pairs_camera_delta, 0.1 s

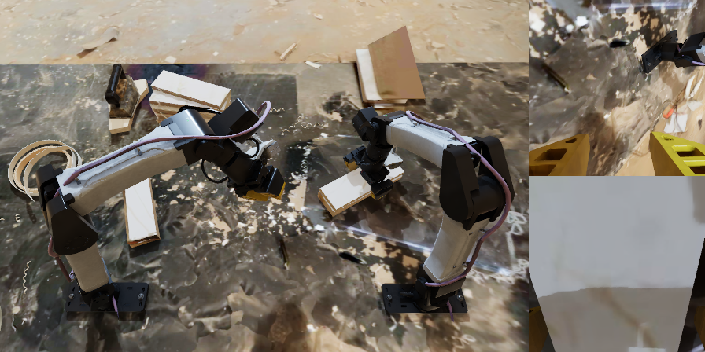R 292 14 934, 2 54 84, 48 73 -48, 94. L 15 42 695, 64 58 51, 69 -14 -71, 40. Camera 859, -1 -52 -85

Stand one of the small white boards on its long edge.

R: position x=+0 y=-3 z=+5 rotation rx=+1.2 ry=-0.3 rz=+0.1 | L: position x=+0 y=+0 z=+0 rotation rx=+0.0 ry=-0.1 rz=+0.0 grip=-1
